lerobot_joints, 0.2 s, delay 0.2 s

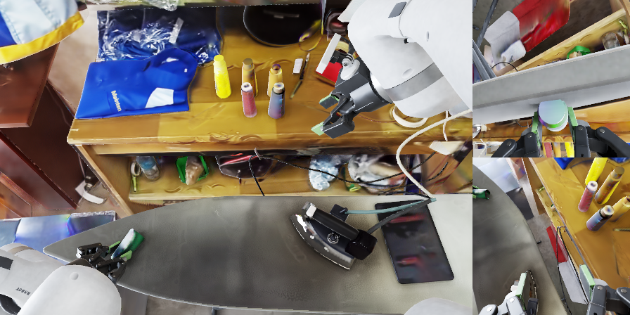R joints -36 -7 43 -142 60 136 -110, 490 -113 214, 17 56 -81, 96 -29 0, 71. L joints 68 43 -13 -150 -102 136 19, 288 378 -91, 66 -42 -62, 54 84 0, 38. Camera -5 -9 845, 53 9 -84, 5 -100 -8
{"right_j1.pos": -35.6, "right_j2.pos": -6.8, "right_j3.pos": 43.1, "right_j4.pos": -141.8, "right_j5.pos": 60.1, "right_j6.pos": 135.7, "right_j7.pos": -110.0, "right_grip.pos": 81, "left_j1.pos": 68.1, "left_j2.pos": 42.7, "left_j3.pos": -12.7, "left_j4.pos": -150.3, "left_j5.pos": -101.8, "left_j6.pos": 136.4, "left_j7.pos": 19.1, "left_grip.pos": 44}

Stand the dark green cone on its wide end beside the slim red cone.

{"right_j1.pos": -35.6, "right_j2.pos": -6.8, "right_j3.pos": 43.1, "right_j4.pos": -141.8, "right_j5.pos": 60.1, "right_j6.pos": 135.7, "right_j7.pos": -110.0, "right_grip.pos": 80, "left_j1.pos": 67.5, "left_j2.pos": 41.3, "left_j3.pos": -13.0, "left_j4.pos": -150.5, "left_j5.pos": -99.1, "left_j6.pos": 137.1, "left_j7.pos": 16.2, "left_grip.pos": 0}
